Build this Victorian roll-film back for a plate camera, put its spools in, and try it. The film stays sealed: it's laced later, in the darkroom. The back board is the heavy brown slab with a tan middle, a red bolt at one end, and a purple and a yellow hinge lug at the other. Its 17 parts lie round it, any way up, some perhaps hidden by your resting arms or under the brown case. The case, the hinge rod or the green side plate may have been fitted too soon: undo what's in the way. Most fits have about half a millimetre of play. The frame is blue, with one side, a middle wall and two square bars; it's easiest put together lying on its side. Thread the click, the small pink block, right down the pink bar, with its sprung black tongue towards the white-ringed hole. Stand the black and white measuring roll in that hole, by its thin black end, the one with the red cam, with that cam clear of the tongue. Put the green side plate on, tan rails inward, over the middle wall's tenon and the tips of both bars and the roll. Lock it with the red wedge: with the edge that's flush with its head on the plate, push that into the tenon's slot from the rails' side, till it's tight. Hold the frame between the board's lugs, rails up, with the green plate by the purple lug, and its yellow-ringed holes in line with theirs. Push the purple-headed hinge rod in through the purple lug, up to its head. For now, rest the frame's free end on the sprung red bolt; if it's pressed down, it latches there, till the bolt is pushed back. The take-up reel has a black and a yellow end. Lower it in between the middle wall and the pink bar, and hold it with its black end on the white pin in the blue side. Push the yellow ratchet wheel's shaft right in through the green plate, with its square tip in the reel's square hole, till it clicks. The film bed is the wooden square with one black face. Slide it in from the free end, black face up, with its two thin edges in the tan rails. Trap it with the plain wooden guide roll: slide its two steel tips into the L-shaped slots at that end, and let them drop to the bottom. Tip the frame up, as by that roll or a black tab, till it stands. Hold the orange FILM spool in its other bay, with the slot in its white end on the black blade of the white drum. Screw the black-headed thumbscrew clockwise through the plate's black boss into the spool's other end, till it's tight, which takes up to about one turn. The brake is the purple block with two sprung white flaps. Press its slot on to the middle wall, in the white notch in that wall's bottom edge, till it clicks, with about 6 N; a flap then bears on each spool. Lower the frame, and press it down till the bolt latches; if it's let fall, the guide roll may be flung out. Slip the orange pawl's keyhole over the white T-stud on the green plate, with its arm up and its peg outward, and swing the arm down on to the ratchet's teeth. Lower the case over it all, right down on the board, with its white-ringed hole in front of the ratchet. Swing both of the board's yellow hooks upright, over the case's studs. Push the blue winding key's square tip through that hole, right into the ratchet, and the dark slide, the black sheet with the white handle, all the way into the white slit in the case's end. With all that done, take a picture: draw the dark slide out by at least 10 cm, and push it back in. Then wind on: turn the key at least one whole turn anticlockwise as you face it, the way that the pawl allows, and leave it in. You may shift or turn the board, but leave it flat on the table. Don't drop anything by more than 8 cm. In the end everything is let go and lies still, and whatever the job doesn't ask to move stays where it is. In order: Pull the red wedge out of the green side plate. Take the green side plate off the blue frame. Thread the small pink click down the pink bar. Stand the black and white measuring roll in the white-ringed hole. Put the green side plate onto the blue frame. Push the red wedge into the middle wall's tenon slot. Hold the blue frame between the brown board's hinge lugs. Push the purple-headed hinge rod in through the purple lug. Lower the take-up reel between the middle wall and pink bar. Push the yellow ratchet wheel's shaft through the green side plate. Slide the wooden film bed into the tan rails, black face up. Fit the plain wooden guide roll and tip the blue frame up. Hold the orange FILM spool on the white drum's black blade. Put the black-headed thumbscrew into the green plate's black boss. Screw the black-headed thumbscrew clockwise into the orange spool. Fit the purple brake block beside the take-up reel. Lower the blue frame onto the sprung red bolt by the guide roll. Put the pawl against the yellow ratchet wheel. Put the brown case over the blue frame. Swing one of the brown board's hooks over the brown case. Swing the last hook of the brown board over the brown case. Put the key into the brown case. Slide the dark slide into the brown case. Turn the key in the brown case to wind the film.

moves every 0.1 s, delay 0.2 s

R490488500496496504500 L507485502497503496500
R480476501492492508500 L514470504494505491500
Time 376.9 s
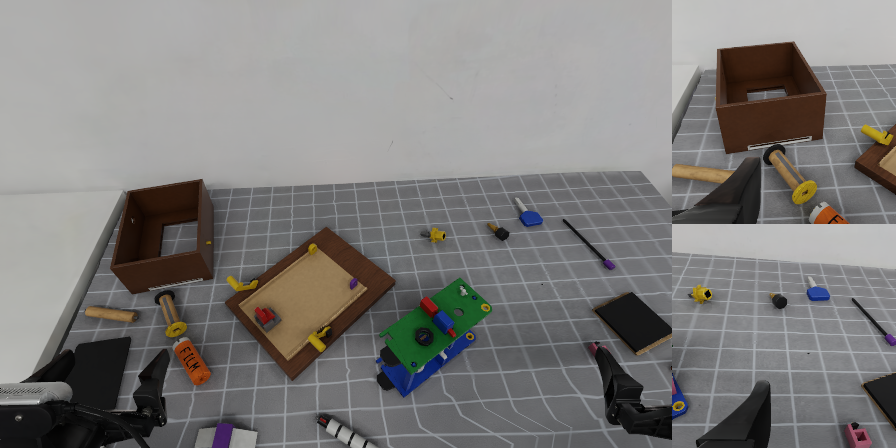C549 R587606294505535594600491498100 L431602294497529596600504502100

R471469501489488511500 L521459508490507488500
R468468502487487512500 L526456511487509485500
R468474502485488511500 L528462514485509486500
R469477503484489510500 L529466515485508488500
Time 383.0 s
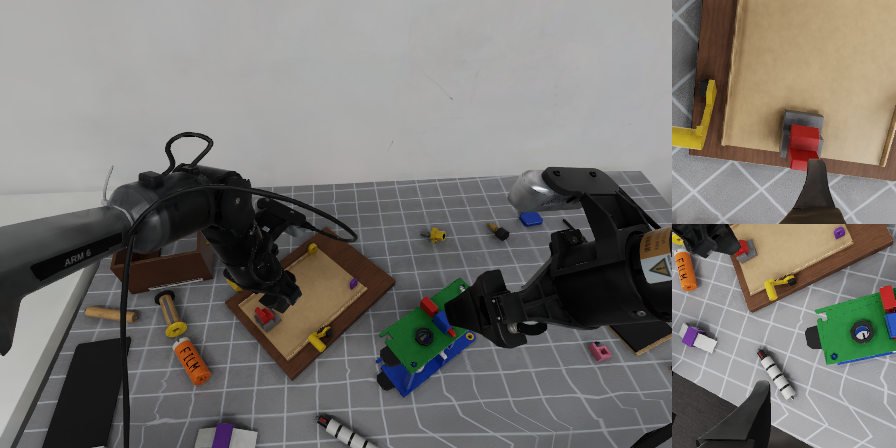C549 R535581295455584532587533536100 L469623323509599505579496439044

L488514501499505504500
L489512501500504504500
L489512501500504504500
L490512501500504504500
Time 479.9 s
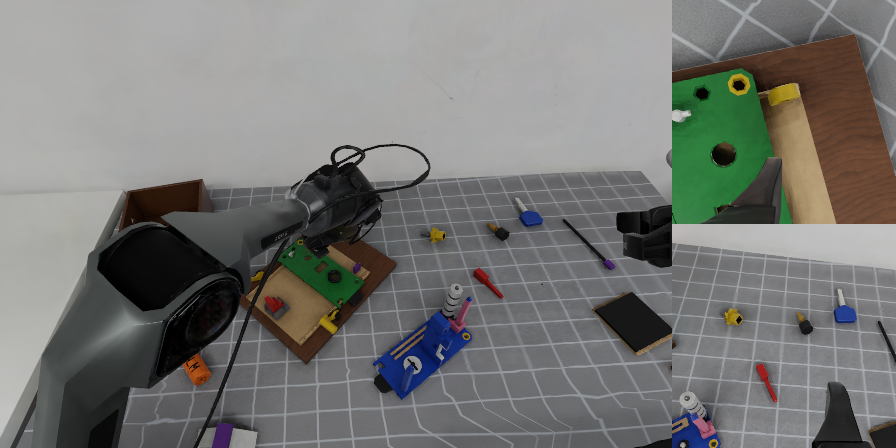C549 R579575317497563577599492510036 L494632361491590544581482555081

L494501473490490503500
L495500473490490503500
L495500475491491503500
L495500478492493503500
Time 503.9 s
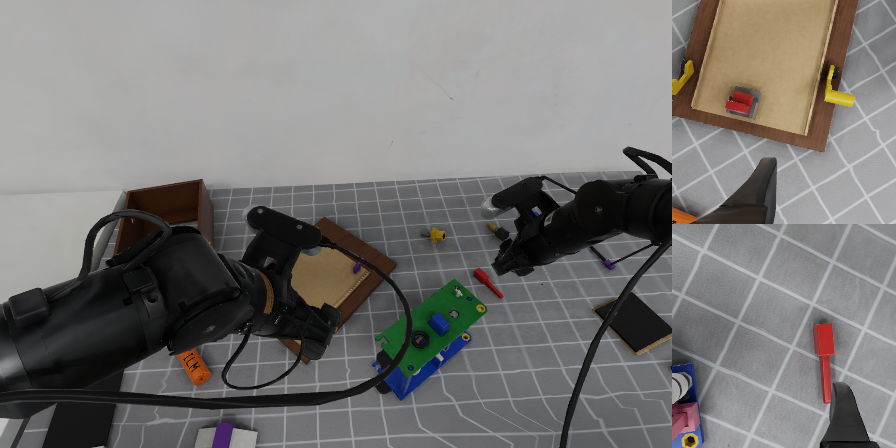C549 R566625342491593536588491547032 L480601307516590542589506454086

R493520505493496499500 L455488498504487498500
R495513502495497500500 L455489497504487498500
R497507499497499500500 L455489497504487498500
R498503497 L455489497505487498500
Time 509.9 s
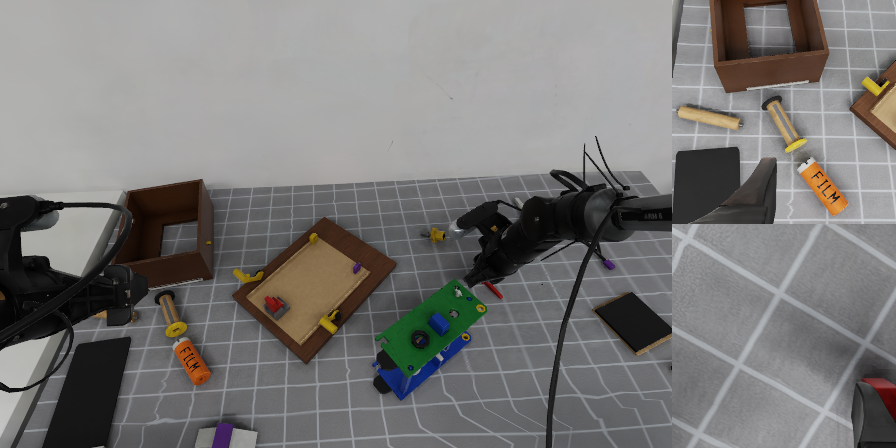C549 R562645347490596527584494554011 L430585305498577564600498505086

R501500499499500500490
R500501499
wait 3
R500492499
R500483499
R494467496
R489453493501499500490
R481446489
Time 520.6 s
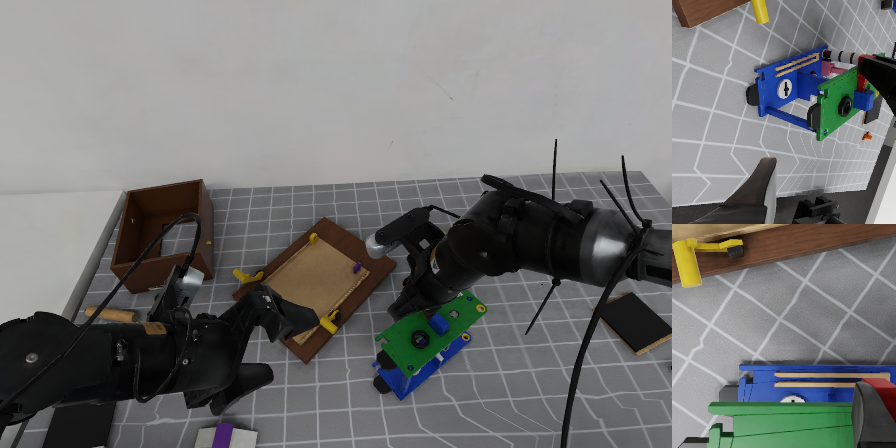C549 R526619320485596524581498559011 L483598293567567534557425534086

R502500497
R501500498
hold
hold
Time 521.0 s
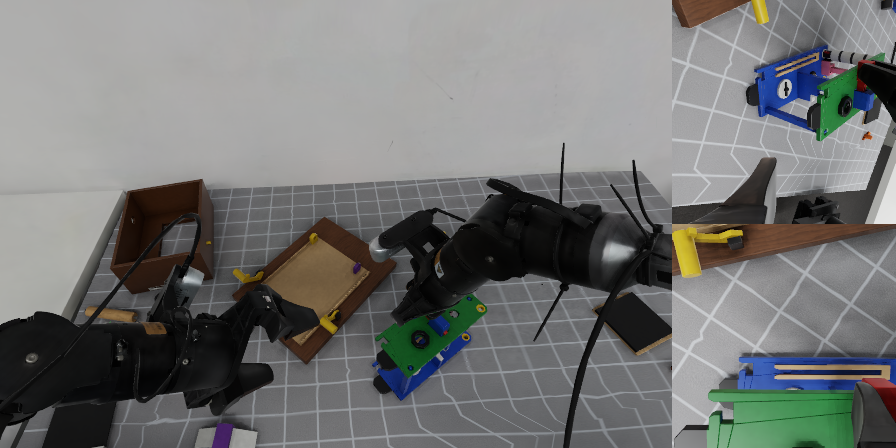C549 R527619319485596523581498559011 L483598293567567534557425534086

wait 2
R500500499500500500520
R500500499500500501520
R500501499500500500514
hold
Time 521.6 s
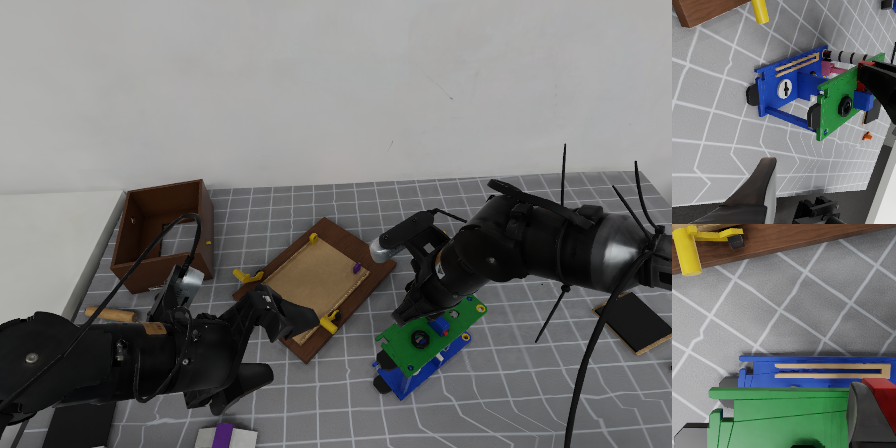C549 R527619318485596524581498559023 L483598293567567534557425534086

hold
hold
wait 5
R502492498 L507487503504506504490
R504483497 L515474507507511507490
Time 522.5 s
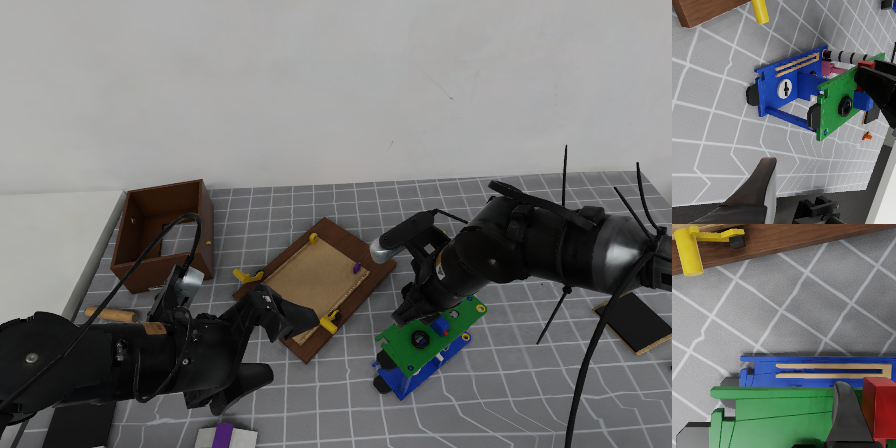C549 R527619318485596524581498559030 L483598293567567534557425534086

R513474494501503501500 L520470509509515509495
R520468494503505502500 L521473509510516510500
R529469494505508502500 L519483507510515510500
R537475494505512502500 L517489507509514510500
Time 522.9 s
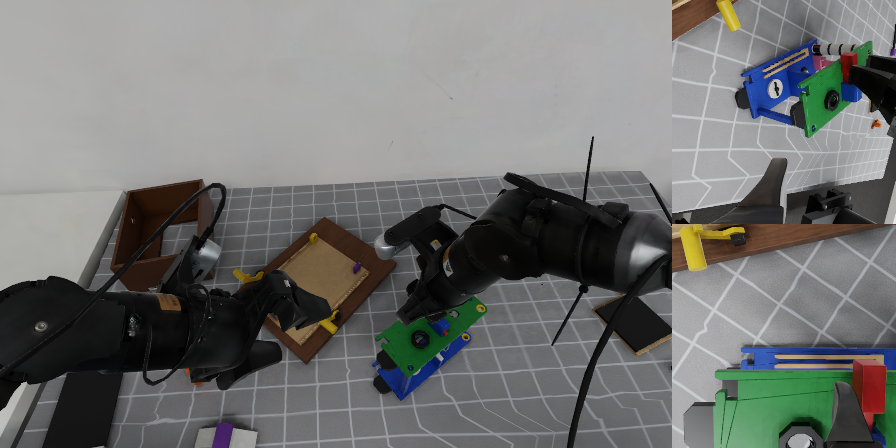C549 R528614317484596525581498558030 L487591295565570530567429522076

R538481494505512502500 L515492506508512508500
R539482494506513502500 L515493507508512507500
R541481494506513502500 L516495507508512507500
R539481495506513502500 L516496507508512507500
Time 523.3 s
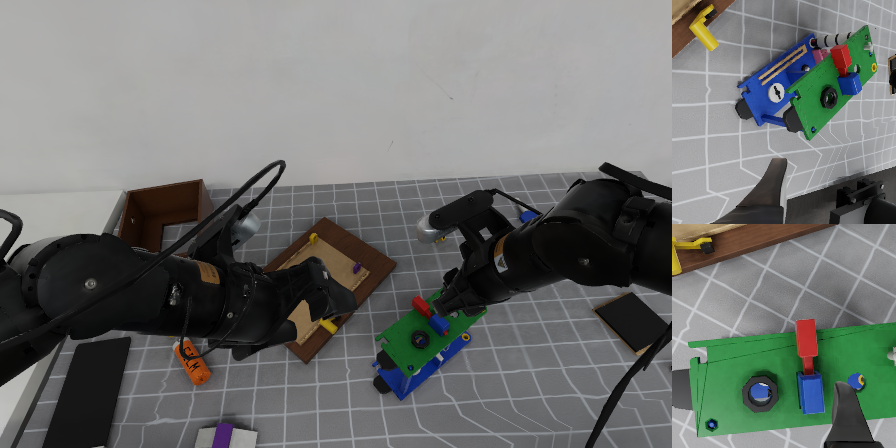C549 R538605315484593534587497549030 L492589298561575526577436506076

R539481495506513502500 L517498507508512507500
R540481494506513503500 L518499507509513507500
R538482494506512502500 L517499506509512507500
R539482494506513502500 L517499507509512507500
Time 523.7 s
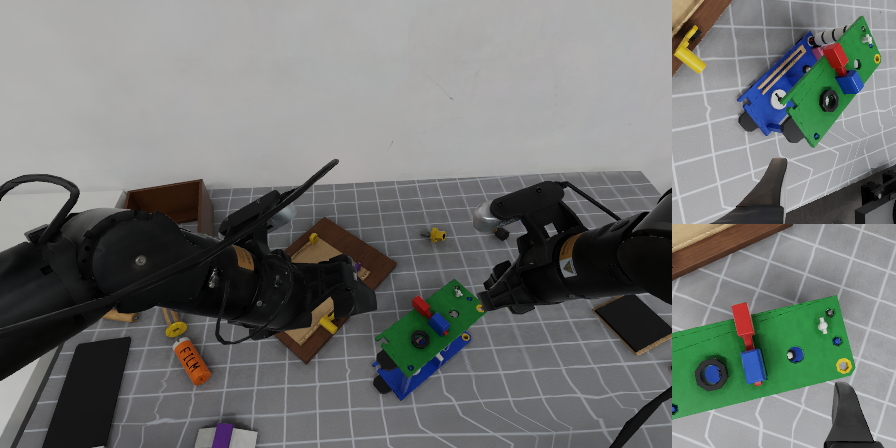C549 R550599313486589543593497536030 L497590300557579523582444491076

R540482493506513502500 L518499508509513507500
R538483493505513502500 L517499507508512507500
R538482492506512502500 L518500507509513507500
R538482492506512503500 L519501507509513507500
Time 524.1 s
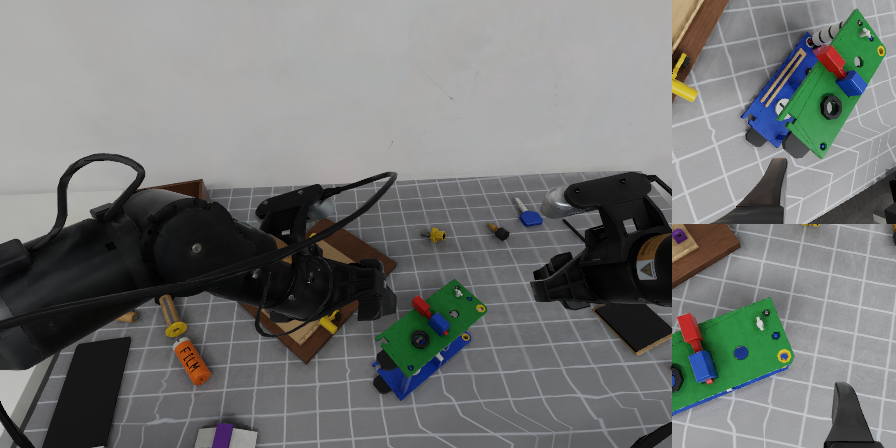C549 R563592311490585552598498522030 L502592303553582522584453475076

R532485492505510503500 L517500507508512506500
R525488492503508503500 L519502508509513507500
R521490493502506502500 L522504509510515509500
R512494494501503502500 L525508509512517510500
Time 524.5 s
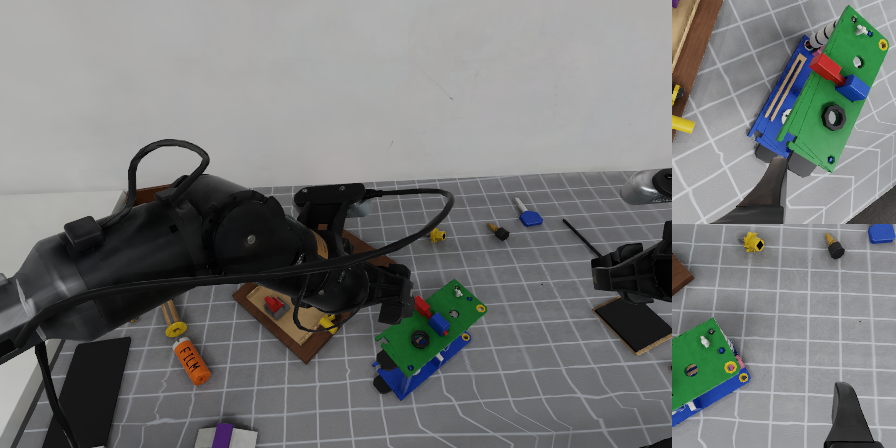C549 R575586309496580560600499507030 L507594305548585521584463460076

R504497496 L526511510512518511500
R500498498 L526516511512518511500
L527519512512518510500
L524521510511516508500
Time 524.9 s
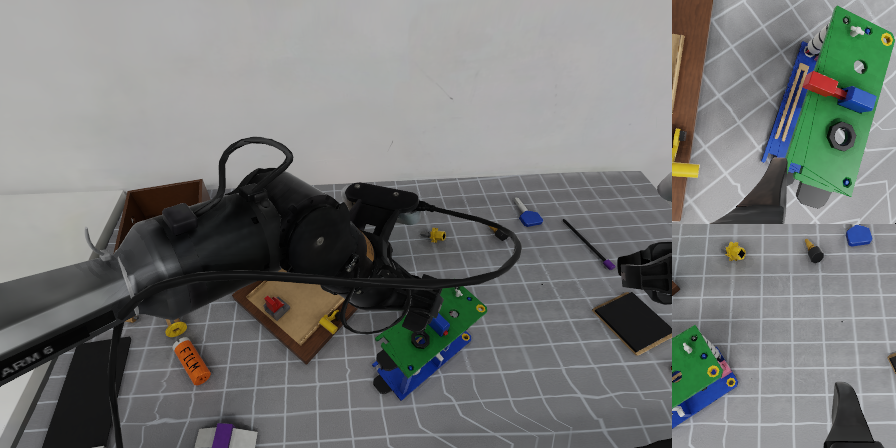C549 R579584308497578562600501503030 L514599308541589522578478442076

R499499498 L522518509509513505500
L519514508508510503500
L517509508507508501500
L515505506506506500500
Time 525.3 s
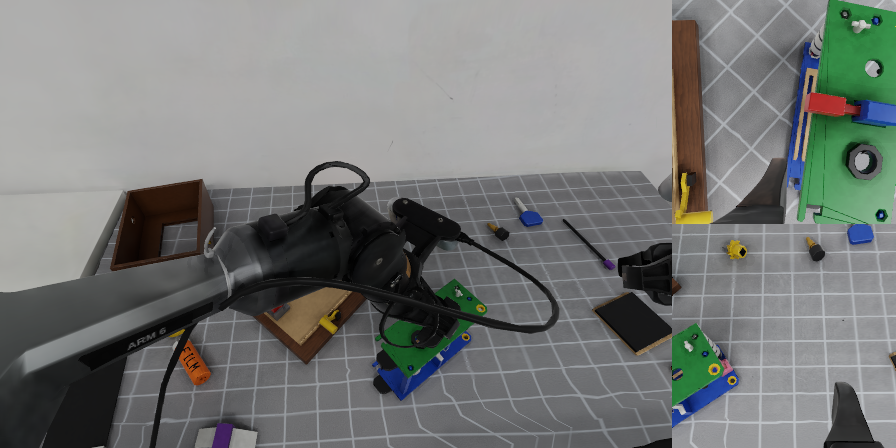C549 R579584308497579562600501504030 L520608310533592522569492428076

L514502506506505499500
L512500505505504499500
L512500505505503499500
L512500504504503498500
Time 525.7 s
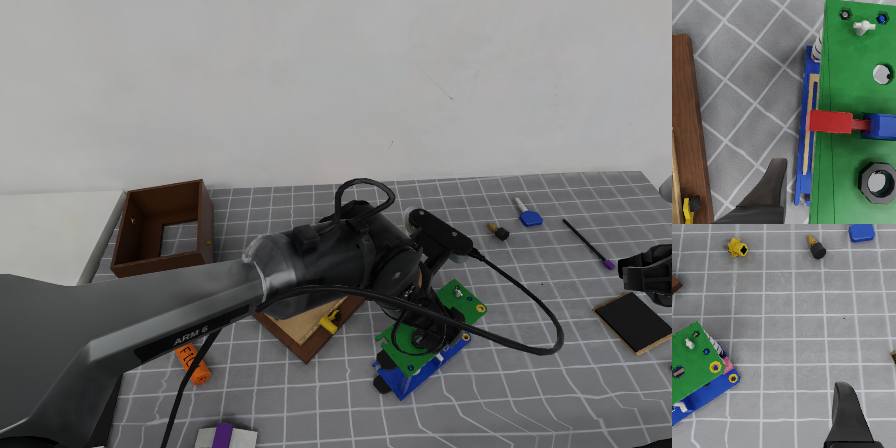C549 R579585307497579561600501504030 L522613312531592523564498423076

L512500504504503498500
L512499504504503498500
L510497503503502498500
L509494503503502497500
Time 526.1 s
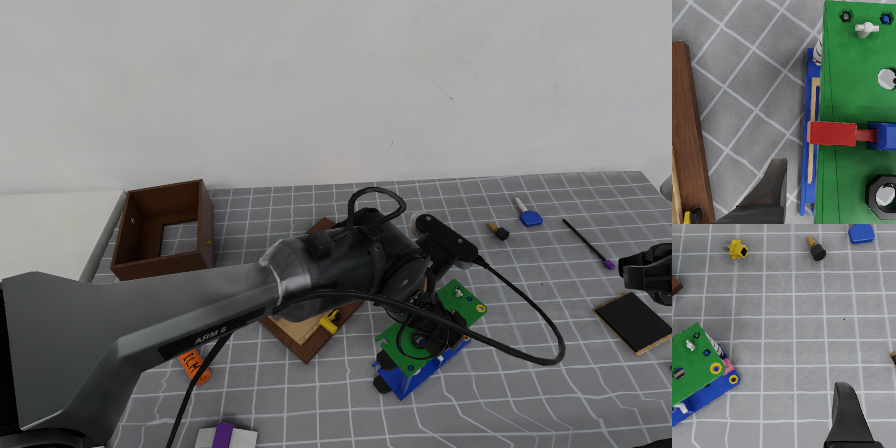C549 R579584307497579562600501504030 L523616312530592524562500422076

L509492502503501497500
L508492502503501497500
L508492502503501497500
L508492502502501497500
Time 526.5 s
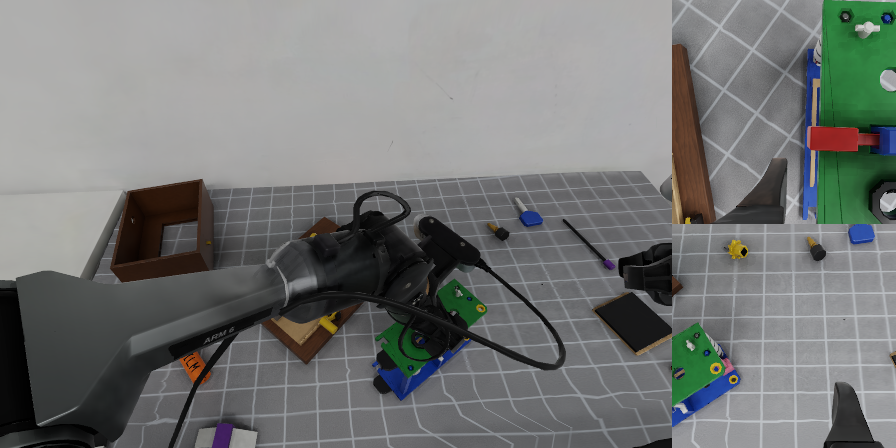C549 R579584307497579562600501504030 L524617313529592525561502421076

L507493502502500497500
L504495501
L502497500
L501498500
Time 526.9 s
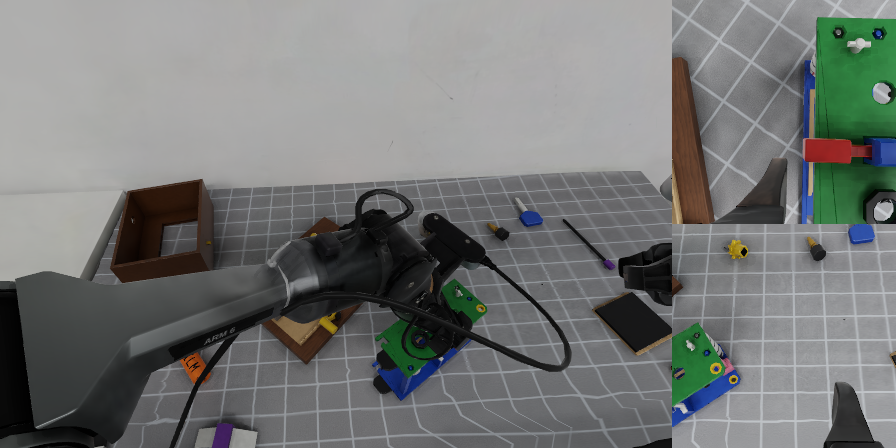C549 R579584307497579562600501504030 L525615313531591526560502420076

hold
hold
L500501502
L500503504
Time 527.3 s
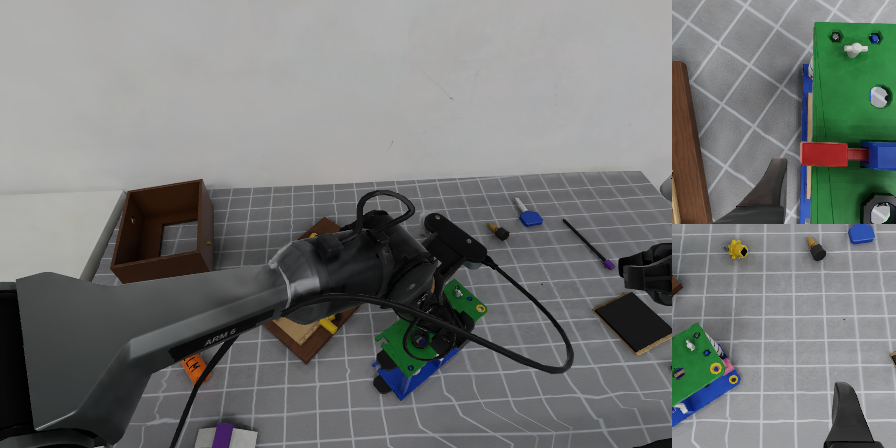C549 R579584307497579562600501504030 L526615313532591526561502420076

L501504504
L502506505
L502508504
L501509504
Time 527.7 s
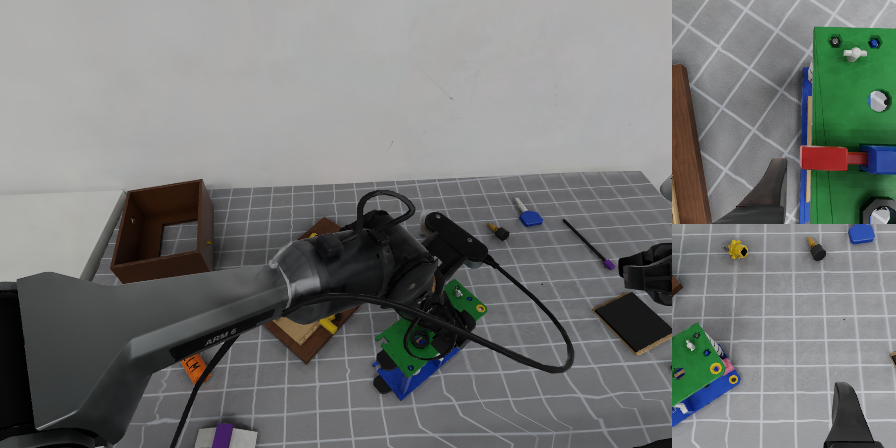C549 R579584307497579562600501504030 L526615314533591527561502420076

L501509503
L501509503
L501509503
L500509503
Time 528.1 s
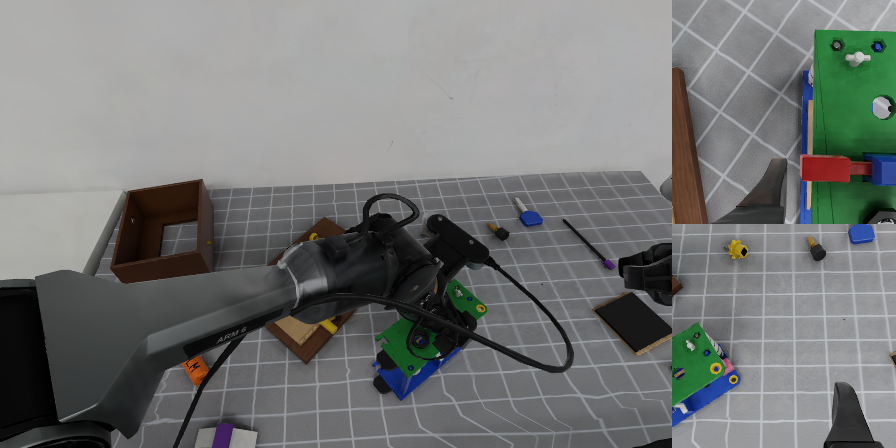C549 R579584307497579562600501504030 L527617314533591527561502420076

L500507503
L499506502
L499505502
L498504502
